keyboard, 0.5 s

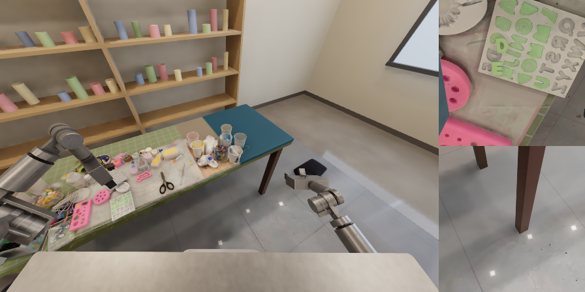R 395 675 462, -1 66 75, 100 1 0, 82. L -496 566 367, 0 100 1, 77 0 -64, 56. Base. Camera 726, -1 69 72, 100 1 0

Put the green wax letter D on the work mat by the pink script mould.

L> x1 B 12 -4 -1.1
